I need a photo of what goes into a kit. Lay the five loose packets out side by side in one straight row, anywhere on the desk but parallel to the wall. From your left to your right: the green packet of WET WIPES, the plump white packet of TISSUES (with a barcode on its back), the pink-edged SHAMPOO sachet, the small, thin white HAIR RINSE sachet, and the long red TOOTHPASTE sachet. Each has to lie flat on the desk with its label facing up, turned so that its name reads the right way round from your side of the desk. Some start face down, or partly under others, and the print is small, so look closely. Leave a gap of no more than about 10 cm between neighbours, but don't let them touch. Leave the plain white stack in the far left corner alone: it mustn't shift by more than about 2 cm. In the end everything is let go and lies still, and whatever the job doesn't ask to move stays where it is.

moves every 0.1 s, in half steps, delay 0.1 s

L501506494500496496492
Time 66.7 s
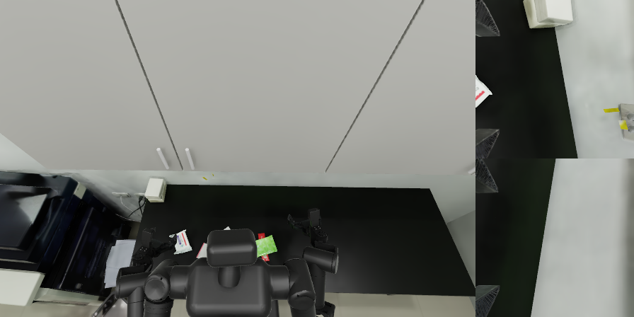C557 R573803368481560578597502522108e564788245 L406802345522560577596501472108e416763215

L503512486499492490492
L508532477490484483493e507484487
L511548473482480480500e495488492
L514562483468486485500
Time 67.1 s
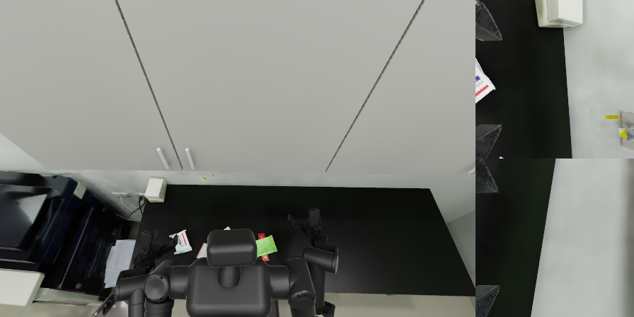C557 R573803368481560578597502522108e564788245 L407806342521561576598491481101e417764216

L514564499463490490500
L512542521468494499500e445596610
L509536525470494503500e436582623
L503530528472494505500
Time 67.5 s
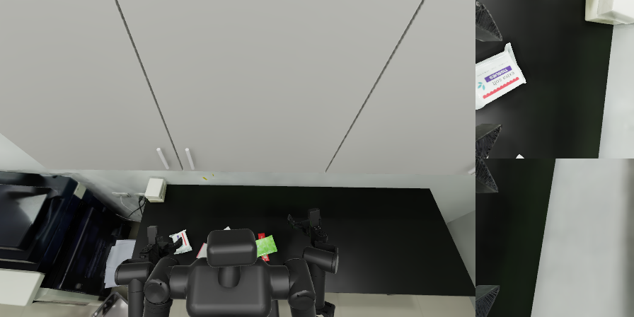C557 R573803368481560578597502522108e564788245 L411820339519579558598481493100e408775229

L496534524472492505500
L497546514460488506500e364462590
L499554512452484507500e343434602
L493568495439474510500e348424611
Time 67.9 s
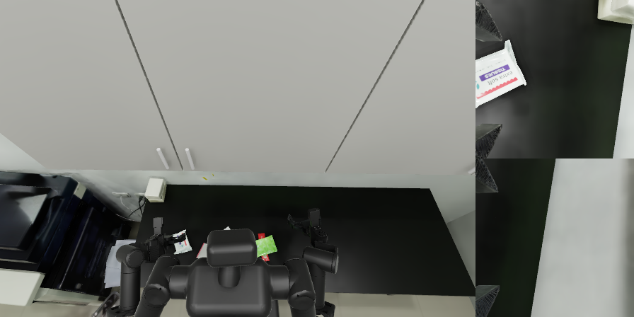C557 R573803368481560578597502522108e564788245 L412824345515586548599483499100e392777245

L489582475431466513500e375426621
L489576465437464512500e418444605
L493554473455468508500
L501532488470472503500
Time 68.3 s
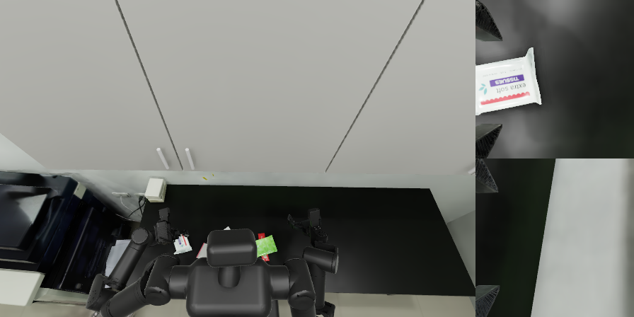C557 R573803368481560578597502522108e564788245 L411837342502599513596494528100e372766264

L502520498478476502500e486488544
L502510500490486501500e483480528
L496502500
hold
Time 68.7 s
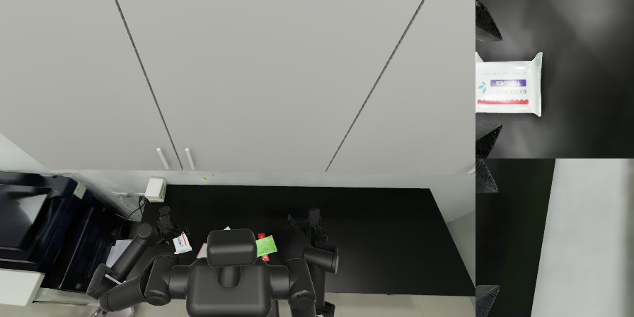C557 R573803368481560578597502522108e564788245 L411840341500600501591499542100e370764271

hold
hold
L506512497
L510522495
L514528495e491488515
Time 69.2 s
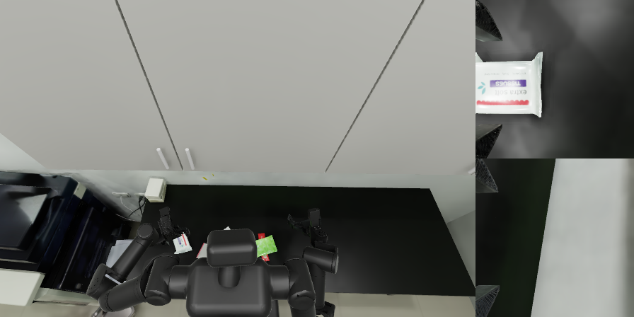C557 R573803368481560578597502522108e564788245 L411842341500600501591500541100e370764271

L514528497e484480522
L504516496
L502518498
L498524502e494490517
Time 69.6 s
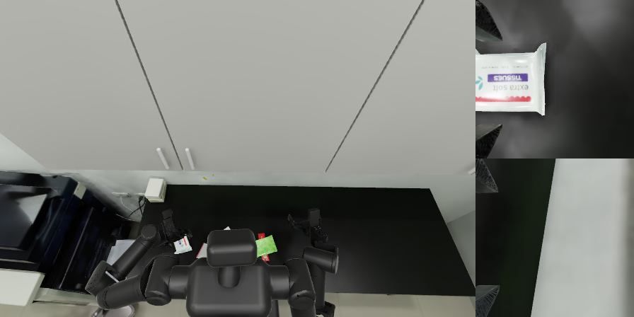C557 R573803368481560578597502522108e564788245 L413846340500600500591499541100e369762273

L500530500e492490519
L496530498
L500526500
L502520500
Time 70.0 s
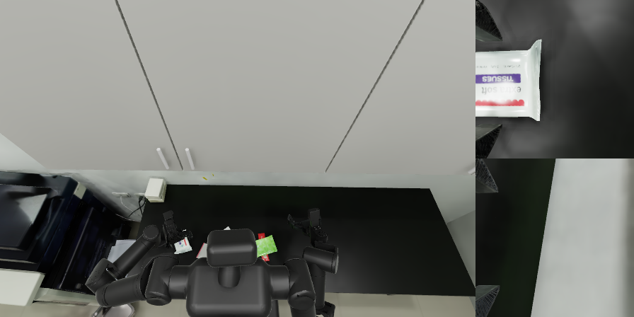C557 R573803368481560578597502522108e564788245 L413852340500600501591500541100e368761275

L500516502e497496512
L500498500498498500472e489484515
L496480500498500502472
L500480502500500500476
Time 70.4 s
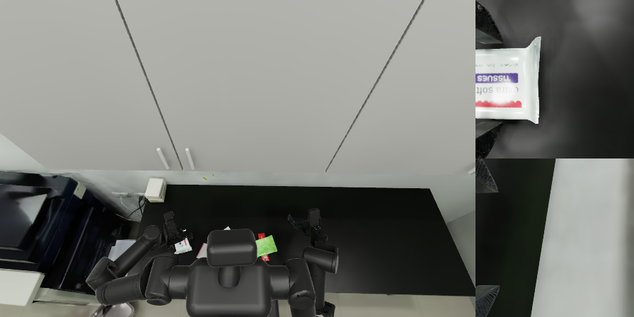C557 R573803368481560578597502522108e564788245 L413853339500600500591500542089e368761277

L500490502500500500473
L498498500500500502481
L498500500500500500485e493486509
L500502500500500500486e491484511
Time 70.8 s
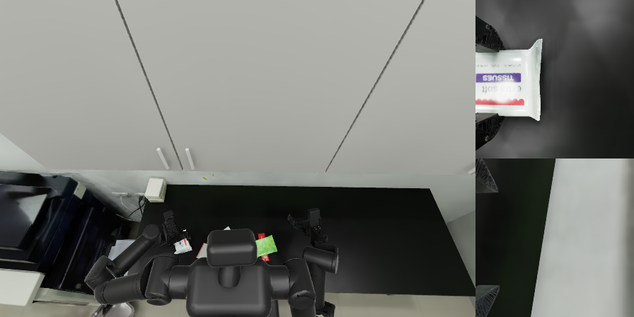C557 R573803368481560578597502522108e564788245 L413851340500600500591500542070e367759277

L498488500500500500486
L500476500
L498470502
L498472500
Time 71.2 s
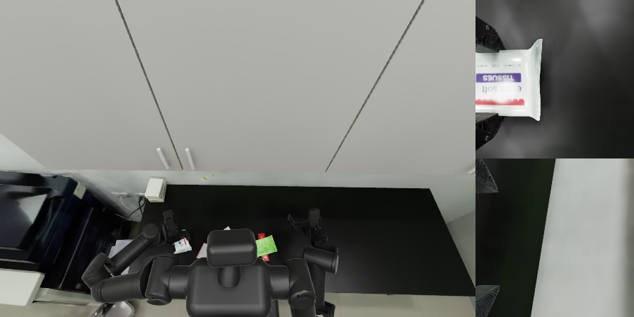C557 R573803368481560578597502522108e564788245 L414848340501600500591500542070e364755279

L498470500
L498470502e483464514
L498474502e485464515
L498486502
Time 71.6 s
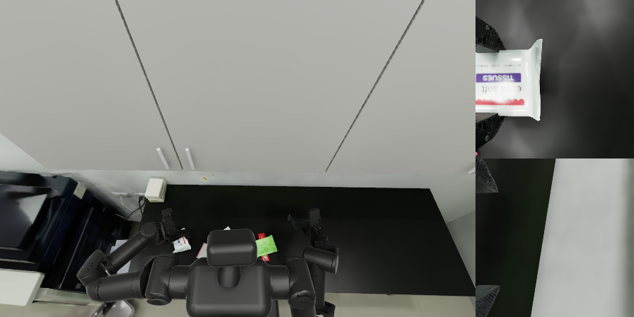C557 R573803368481560578597502522108e564788245 L413843340501600500591500542070e363751279

hold
hold
hold
R482510500500490498478 L502490504496488498490
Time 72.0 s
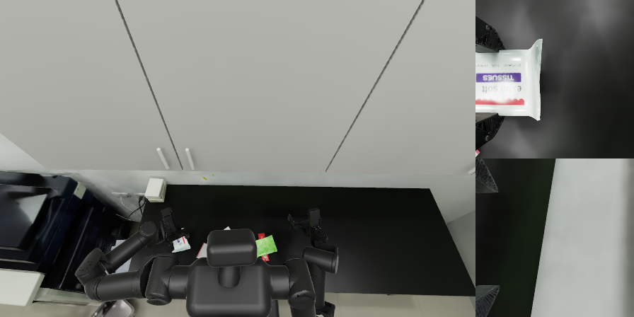C557 R573803368481560578597502522108e565788245 L413842340500600500591500542070e362749280

R464518500499482494478 L505480510491476495490
R441534494495472490482 L513474531491464493490
R429540493495466488493 L519474548493454491490
R417544490495460488500e567466491 L522480564497448488490e514526525
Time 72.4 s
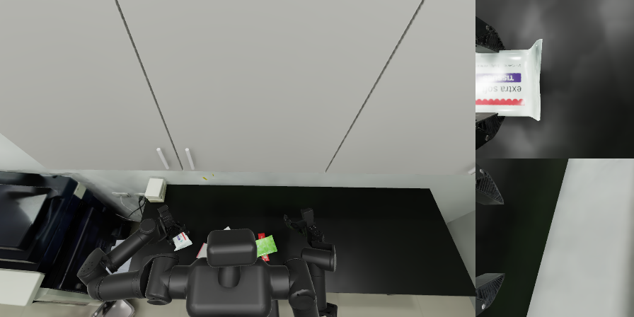C557 R564807368472561575593498536087e569785243 L415838343505600494580500560069e363752281

R408548487493458487500e573466505 L517486571499448490490e513522531
R408548485492456485500 L509496575501448494490
R404544485495456486500 L512504577504446496490
R406540485495456488500 L508514582504446500490
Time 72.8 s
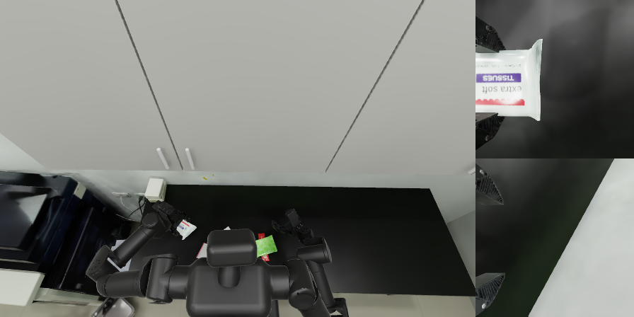C557 R546815366458566562578492562087e582780245 L418836357513599497551496586069e368760286

R406538485495456488500 L510520585502448502490e542542554
R410534485495456486500 L512530577499454508490e545534570
R410532483495456488500 L507536572497460514490
R414528484497456488500 L511540547497468514490
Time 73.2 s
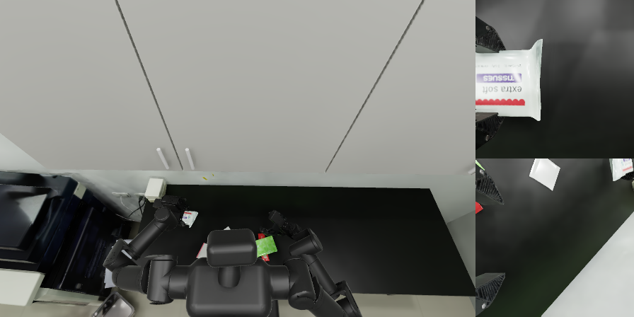C557 R527823363447572544555489583087e591777257 L419841373508600501516497599069e377769296

R416528484497456488500 L507538527496472517490
R418526484497458486500 L505534512497486510490e518498536
R422524484497458486500 L507528505e496484522
R424522483497456488500 L490516503
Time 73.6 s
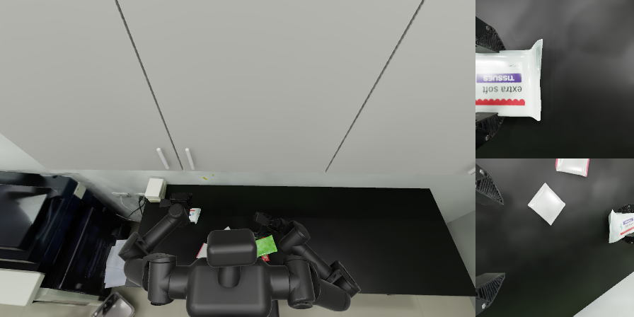C557 R509829358443578525527489596087e595777274 L421849378501600500501500600069e385774304

R428522485499456486500 L494512501
R428520485499458486500 L498508500500498500532
R418514484499458488500 L500506498500498500532e487480513
R422514486499458488500 L500502498500500500526e484474518
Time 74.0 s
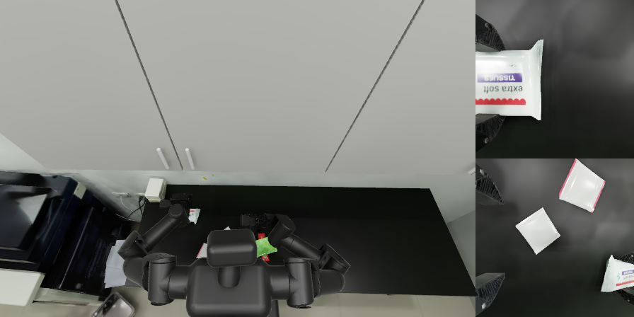C557 R495834354446584506495491599087e590777292 L420851378500600500501500600081e385773305

R426512485499458486500 L492496503500502502511
R437514488500460484500 L496490502
R441514490500460484500 L498484500
R455514492500462484500 L498464500e481468516
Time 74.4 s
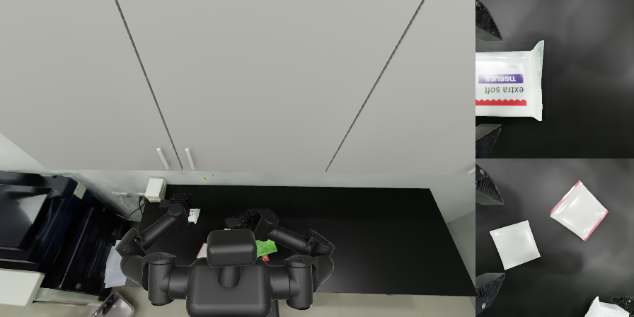C557 R483838351457589490466494594087e580778308 L420850378500600500501500600101e382769307

R466512497500464484500 L496448502e474458519
R480512500501470486500 L495444509
R486508501501476490500 L498452502
R492504501501488494500 L498474500
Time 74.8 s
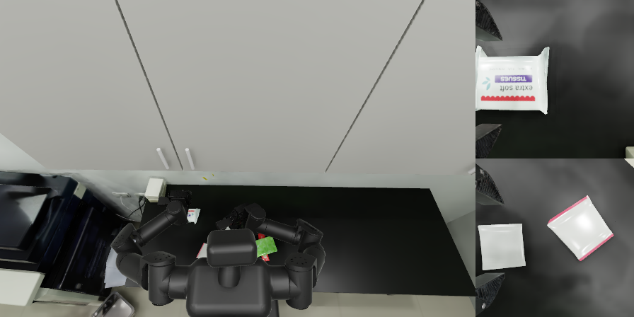C557 R477841349471594480443500582087e572775318 L420840378500600500501500600101e379764309

R494500503 L496492502e491482509
R496500498 Le493486507
R496498498 L494498501
R496498498 L496500498
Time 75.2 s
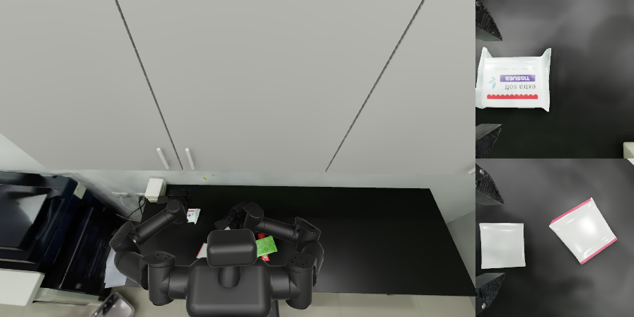C557 R477841350472594480442500582087e570775320 L420839379500600500501500600101e378762310

R496498498 L496500498
R496498498
hold
hold
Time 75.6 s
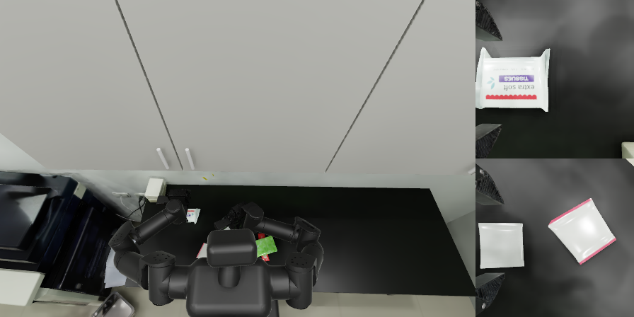C557 R477841350472594480442500581087e570775320 L420839378500600500501500600101e378762310

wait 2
R494524501
R488548501
R491556495
R497550494
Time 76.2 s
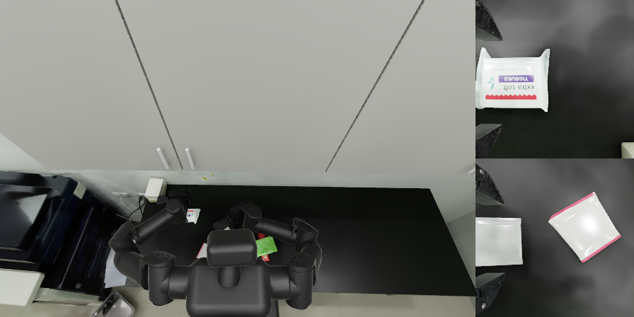C557 R475846350472594481442500581087e568776320 L420839378500600500501500600101e378762310

R502536496
R502526496
R500512496498502502492
R500504496498502502492
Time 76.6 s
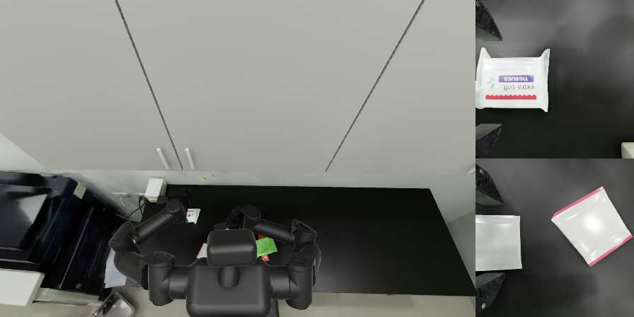C557 R475853350472594480442500581086e567777318 L420839378500600500501500600101e378762310

R500498500500500500485
R502496502500500500489
R502498502500500500485
R502502502500502500489
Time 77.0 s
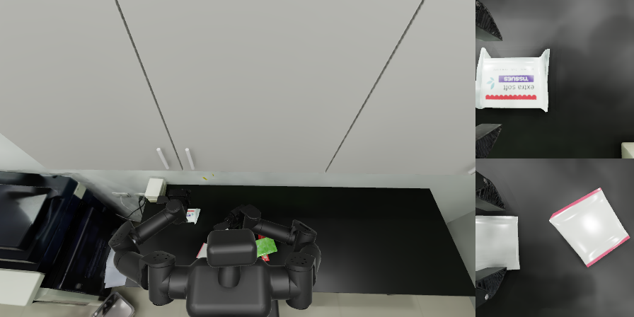C557 R475852349472594480442500581071e567778318 L420839378500600500501500600101e378762310

R502504502500502500492
R502504502500502500493
R504492502500502500493
R504480500
R504454500
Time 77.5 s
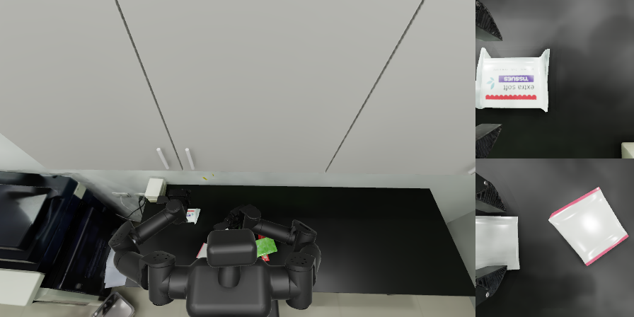C557 R474851349472594480442500582071e567777318 L420839378500600500501500600101e378762310

R509438505
R507458511
R507486509
R511500505
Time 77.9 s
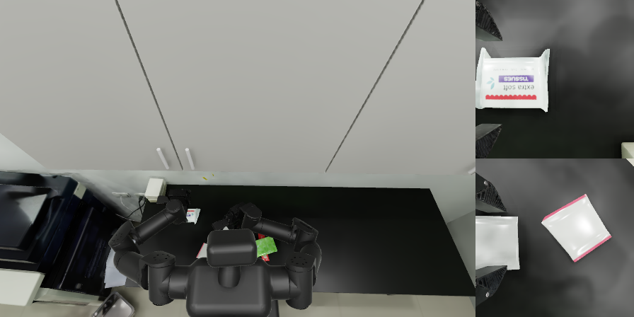C557 R474842349471594480442500581071e568776320 L420839378500600500501500600101e378762310

R511500505
R511500505
R511500505
R506498503
R504498502
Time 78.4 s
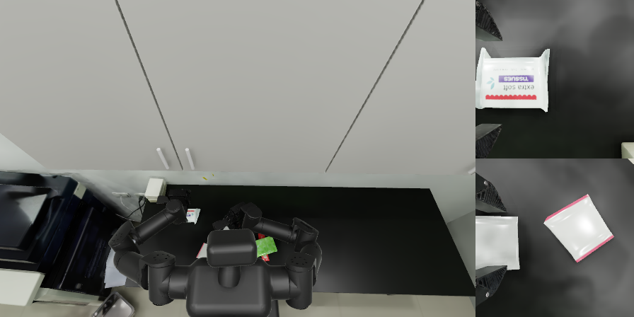C557 R475842349472594480442500582071e568776319 L420839378500600500501500600101e378762310

hold
hold
hold
hold
R498494500499502506490 L502496500512506497486
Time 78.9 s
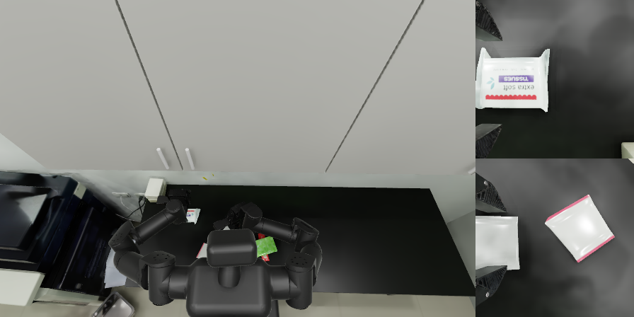C557 R475842350472594480442500582071e569776319 L420839378500600500501500600101e377761309

R498488500495506511490 L504490500523512492486
R498482500492512517490 L509486489533518485488
R492476499492514521490 L515482485540522482495
R492462501490516523490 L522480474542524482500
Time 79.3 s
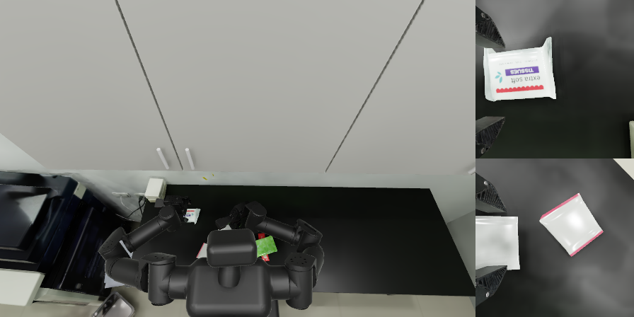C557 R474838350460589478448498585070e572777316 L422835379511596525512474596087e369755298

R490450497488516525490 L531480467542526482500
R494438499488518525490 L536478462540528482500
R497428494486518525490 L540478460538528482500
R503424492486518525490 L540476458538528480500
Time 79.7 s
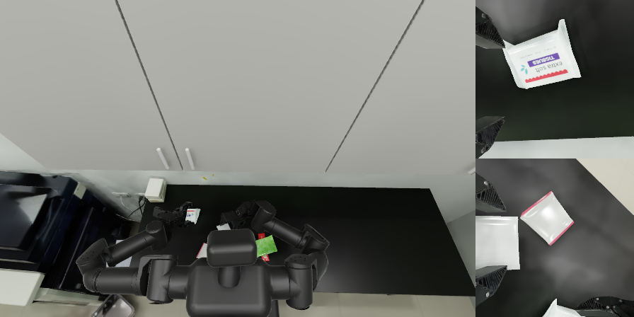C557 R472827349444579476457497590070e577778310 L429829376529582549522444580087e360743287

R509424489486520525490 L538476456536528480500
R509424487487516527490 L530474455536526480500
R509424487487514529490 L528470455538528478500
R499434492491510531490 L522470454538528478500
